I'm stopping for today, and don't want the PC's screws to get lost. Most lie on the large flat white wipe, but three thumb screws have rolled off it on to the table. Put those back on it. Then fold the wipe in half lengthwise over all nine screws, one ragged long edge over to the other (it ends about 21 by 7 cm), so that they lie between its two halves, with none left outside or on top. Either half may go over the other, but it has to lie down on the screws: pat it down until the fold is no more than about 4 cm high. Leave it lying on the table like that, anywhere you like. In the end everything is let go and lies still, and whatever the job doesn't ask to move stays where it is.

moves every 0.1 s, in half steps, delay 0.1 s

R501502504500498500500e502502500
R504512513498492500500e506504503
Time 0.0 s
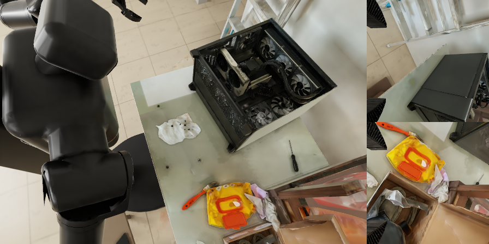C568 R547674203535584542574502433106e450644203 L459672460580558487483501401105e360620398

R510524528494484499500e511508508
R514536544490476501500e517512510
R518544561490466501500e522516513
R519552577488458498500e526518518
R517558591486452498500e527520520
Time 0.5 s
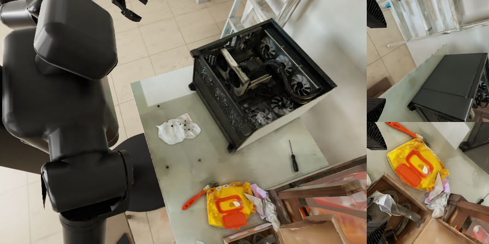C568 R550681213527587541587497450106e453647205 L459672460580558487483501401105e360620398

R514562605484446496500e531522525
R510566618482438496500e535524527
R502566628482432496500e538522530
R495564635483428494500e540520530
R485562637483424492500e538520532
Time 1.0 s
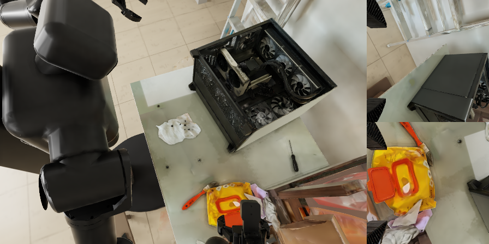C568 R552697240510593536599488503106e461652211 L459672460580558487483501401105e360620398

R473560638483420492500e538518534
R463558634483420490500e538516534
R454556627483418490500e538514534
R447552616485418490500e536512533
R443546601485420490500e536510531
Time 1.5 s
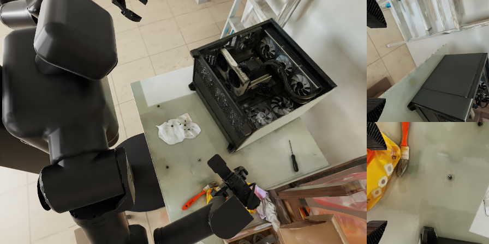C568 R543713272498598522570486570106e471656219 L459672460580558487483501401105e360620398

R441544587485424490500e532508529
R441540573485428490500e531506527
R446536557487434492500e527504524
R449532543489440492500e523504521
R457528530491448493500e520502517
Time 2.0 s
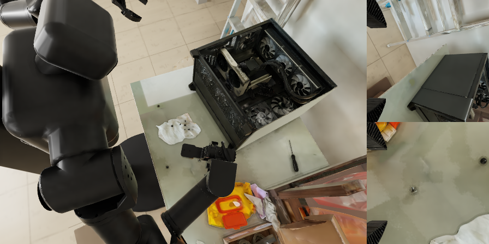C568 R529723290497600506512494599106e478658225 L459672460580558487483501401105e360620398

R464522523491460495500e516502514
R476514515492472497500e514500512
R487508508496482499500e509500507
R498504502498492500500e503500505
hold
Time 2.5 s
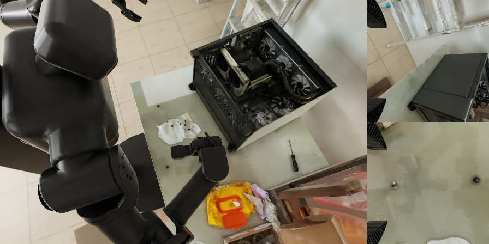C568 R522727294500600500484500599106e481658228 L459672460580558487483501401105e360620398

hold
hold
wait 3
R498502502500500500460
R496504501500500500460
R494506503500500500460
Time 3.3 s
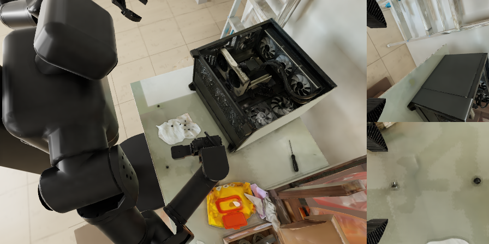C568 R523727295500600500484500599094e481658228 L459672460580558487483501401105e360620398

R492506503500500500460e513488482
R492506503502500500467e517484478
R498504500500498500476
R498504502500500500488
R498506502
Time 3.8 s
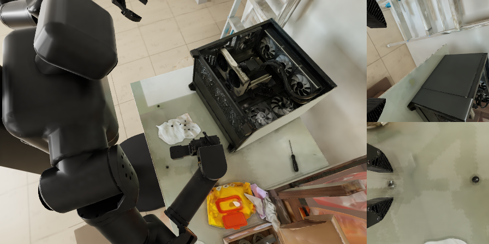C568 R521729295500600500484500599039e483656226 L459672460580558487483501401105e360620398

R498508502e512490490
R496510499e516488488
R501508496
R500508500
R500506500
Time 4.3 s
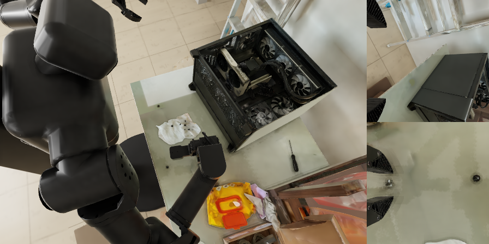C568 R521731295500600500484500599037e485655225 L459672460580558487483501401105e360620398

R500506500
R498506502
R498508502e511492493
R498508502e513492494
R501508496
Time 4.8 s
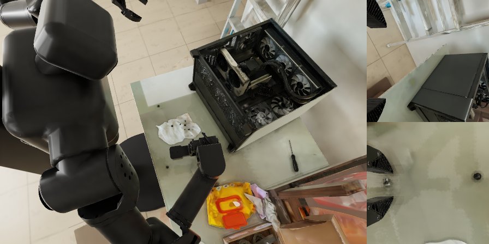C568 R521732296500600501484500599037e486655225 L459672460580558487483501401105e360620398

R500508498
R500508498
R500506500
R498506500
R498508502
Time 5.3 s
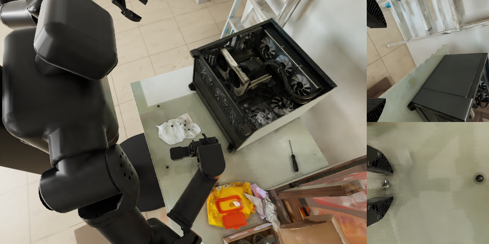C568 R521734295500600500484500599037e486654224 L459672460580558487483501401105e360620398

R498508502
R498508502
R500500500
R500500500
hold
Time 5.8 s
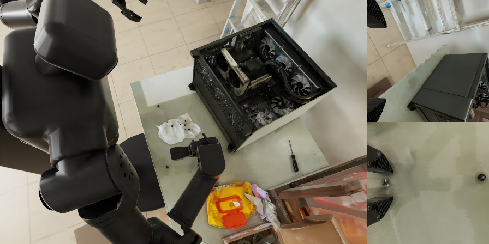C568 R522735295500600500484500599037e486654225 L459672460580558487483501401105e360620398

hold
R498500500500500500463
R498500500500500500463
R498486500500500500473
R498472500500500500490
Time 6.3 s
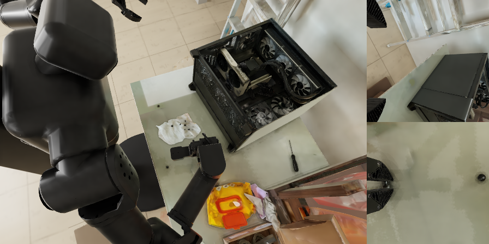C568 R522734295500600500484500599011e487654225 L459672460580558487483501401105e360620398

R490458513500500500490
R479450523500500500490
R483468522e505494495
R493488509e507492491
hold
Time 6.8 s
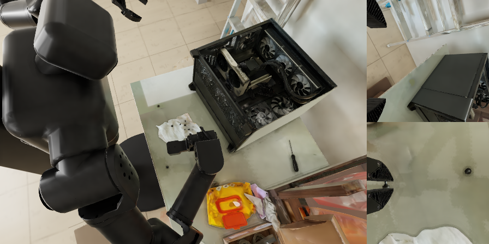C568 R519726298500600500484500599011e487654225 L459672460580558487483501401105e360620398

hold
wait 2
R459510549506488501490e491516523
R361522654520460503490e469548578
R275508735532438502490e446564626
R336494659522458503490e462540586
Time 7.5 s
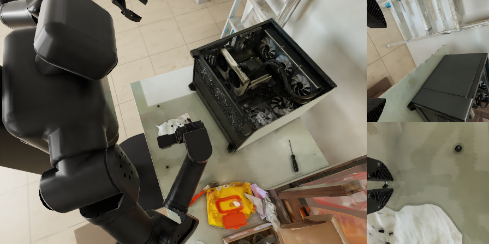C568 R503728317501600508467493594011e484658232 L459672460580558487483501401105e360620398

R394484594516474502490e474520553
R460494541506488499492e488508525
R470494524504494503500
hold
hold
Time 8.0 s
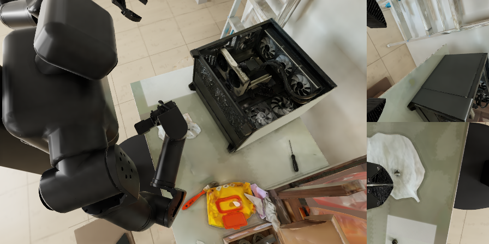C568 R483726336497598517451483586000e478663244 L459672460580558487483501401105e360620398

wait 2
R501500496500506502500e493502495
R499498490501518504500e472504484
R501496478503534508500e446506468
R504500454501550510500e420504454
R510504427496564512500e401498444
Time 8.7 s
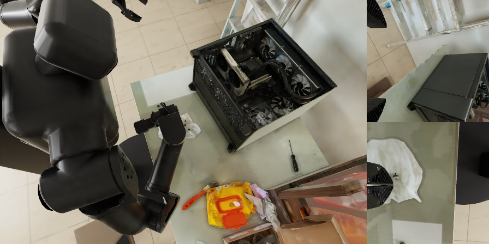C568 R484726333497598519468481593000e471664240 L459672460580558487483501401105e360620398

R508506400492570513500e390488436
R512508374488572510500e386476434
R510508356483570508500e390464434
R505504349479562505500e401456440
R500498359482552501500e416454448
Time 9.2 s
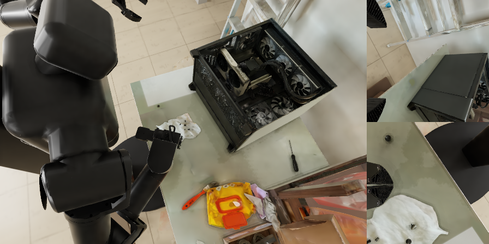C568 R488727304499600510529491595000e446660226 L459672460580558487483501401105e360620398

R496496384484540500500e435458459
R496496427490524501500e461472476
R498496471496508499500e485488490
R501498494
hold
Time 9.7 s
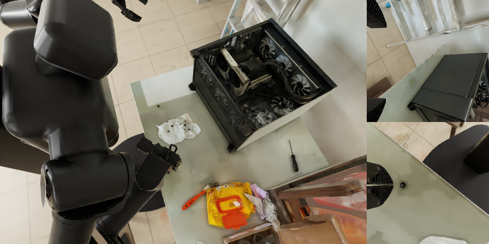C568 R488727284500600500551500586000e434653219 L459672460580558487483501401105e360620398

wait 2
R493502505500500500536
R488508510500500500536
R484510514502500500529
R482512512502500502512
R480512511
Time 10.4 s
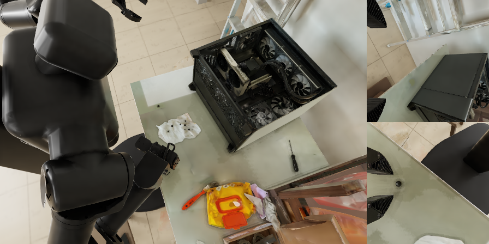C568 R486728286501600500551500586034e433653219 L459672460580558487483501401105e360620398

R482512512
R487520508
R494526503
R498518500
R502512500
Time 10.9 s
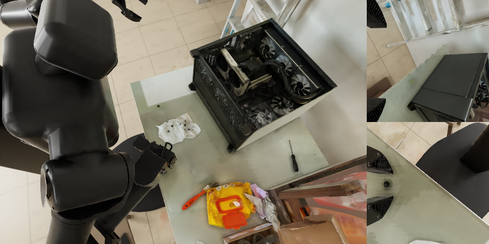C568 R483732287500600500551500586036e432653221 L459672460580558487483501401105e360620398

R502514502e511502495
R500510500500500500464e511500495
R500504500500500500464
R502500502500500500474
R500500502500500500491
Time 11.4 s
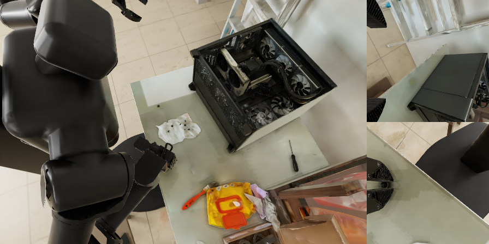C568 R483734287500600500551500586010e433653220 L459672460580558487483501401105e360620398

R500500500500500500491
R500500500500500500491
R500488500
R500474500
R499458518
R498450532
R498466530
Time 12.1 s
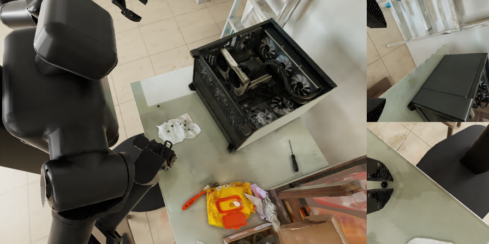C568 R483729289499600499551501586010e433653221 L459672460580558487483501401105e360620398

R502486512
hold
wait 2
R501498510e504504503
R501498536506494501491e519512511
R496496572512486502491e538522519
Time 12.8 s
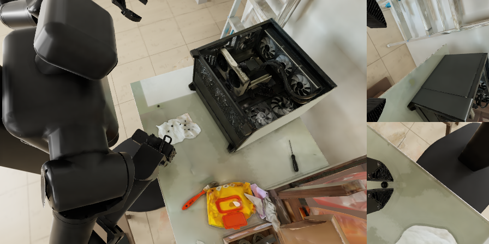C568 R483726293500600501551499586010e434655224 L459672460580558487483501401105e360620398

R494492598514478502491e557532528
R488488615516472504491e575536539
R485488619514466502491e591534543
R482488613510462499491e600530548
R480490598506458497491e606522551
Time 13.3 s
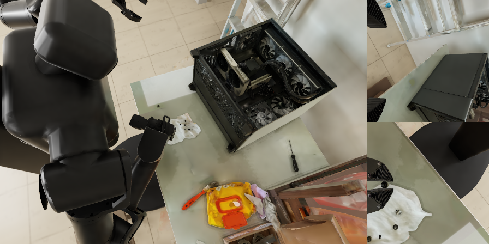C568 R479723319495599512530490595010e450662232 L459672460580558487483501401105e360620398

R485496577501456494491e610512550
R491504553493458493491e608502550
R500512530489462490491e601494546
R508516515488468488491e589488539
R514516502488474488491e574484531
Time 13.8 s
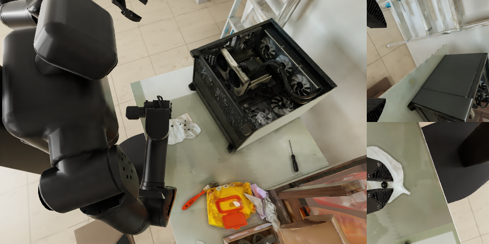C568 R476724333495600507496493600010e475664243 L459672460580558487483501401105e360620398

R515514494489482490491e555486524
R513510494493490493491e534490515
R507506495496496497491e515496506
hold
hold
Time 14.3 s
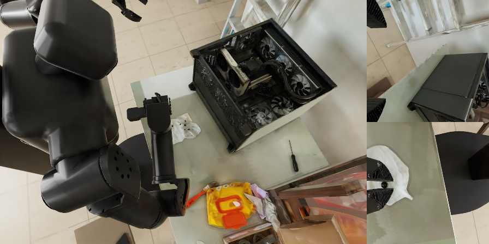C568 R478726333500600501485499599010e486661247 L459672460580558487483501401105e360620398

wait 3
R498512502
R498524502
R496530501
R494528501
R492522501e513496506
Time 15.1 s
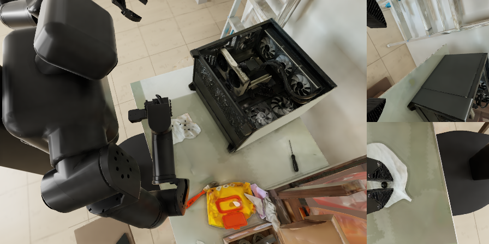C568 R478731333500600501485499599010e486661247 L459672460580558487483501401105e360620398

R494518501e517494506
R502510500498498498514
R500504498498498500512
R498500500500500500509
hold
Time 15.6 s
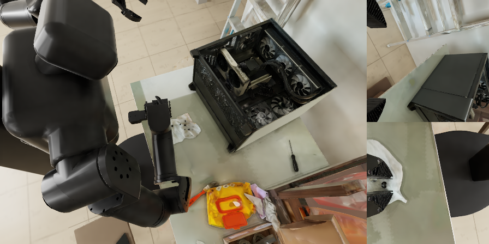C568 R477734333500600500484500599019e487661248 L459672460580558487483501401105e360620398

hold
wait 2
R498482502500500500506
R500468502500500500506
R502444502502500500514
R506426503502500500512
